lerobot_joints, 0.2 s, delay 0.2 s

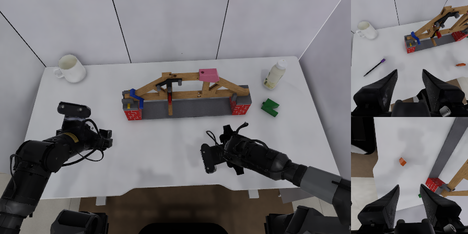R joints 54 86 -52 -25 58 -39, 222 -139 143, 32 -13 -94, 92 26 28, 48. L joints -10 51 -46 -3 52 3, 236 257 247, 57 -14 -81, -20 -98 3, 59. Camera -5 23 834, 44 2 -90, 1 -100 -2
{"right_j1.pos": 54.3, "right_j2.pos": 85.7, "right_j3.pos": -51.5, "right_j4.pos": -24.6, "right_j5.pos": 57.7, "right_j6.pos": -38.7, "right_grip.pos": 48, "left_j1.pos": -10.1, "left_j2.pos": 51.2, "left_j3.pos": -45.8, "left_j4.pos": -3.4, "left_j5.pos": 51.8, "left_j6.pos": 3.2, "left_grip.pos": 59}

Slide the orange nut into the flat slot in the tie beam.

{"right_j1.pos": 62.2, "right_j2.pos": 92.7, "right_j3.pos": -52.5, "right_j4.pos": -30.7, "right_j5.pos": 59.1, "right_j6.pos": -46.0, "right_grip.pos": 48, "left_j1.pos": -9.5, "left_j2.pos": 50.4, "left_j3.pos": -44.9, "left_j4.pos": -1.2, "left_j5.pos": 50.2, "left_j6.pos": 1.3, "left_grip.pos": 60}
